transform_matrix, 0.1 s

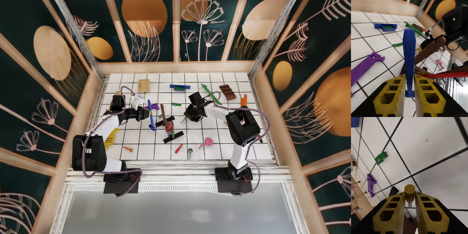R 356 -68 46, 31 37 -88, -50 -72 -48, 16. L 321 163 154, 39 -78 -49, -66 -61 44, 11. Camera -182 3 951, 51 1 -86, -1 -100 -1
right matrix: 0.807 -0.502 0.311 0.356 -0.590 -0.717 0.371 -0.068 0.037 -0.483 -0.875 0.046; gripper: 0.016
left matrix: 0.642 -0.662 0.386 0.321 -0.158 -0.607 -0.779 0.163 0.750 0.440 -0.494 0.154; gripper: 0.011

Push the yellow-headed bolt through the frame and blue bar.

right matrix: 0.627 -0.615 0.479 0.372 -0.769 -0.385 0.511 -0.047 -0.129 -0.688 -0.714 0.059; gripper: 0.000
left matrix: 0.313 -0.844 0.435 0.306 -0.185 -0.504 -0.844 0.144 0.932 0.183 -0.314 0.166; gripper: 0.000
